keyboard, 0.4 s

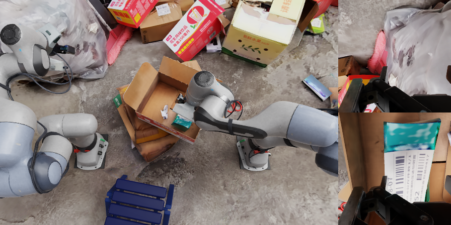R 99 972 417, -8 99 7, -88 -10 46, 87. L -507 821 657, 0 87 49, -100 -1 2, 87. Camera 1228, 0 92 38, 100 0 0

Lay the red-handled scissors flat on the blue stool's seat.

R> d44 r79 w32 k3 q6
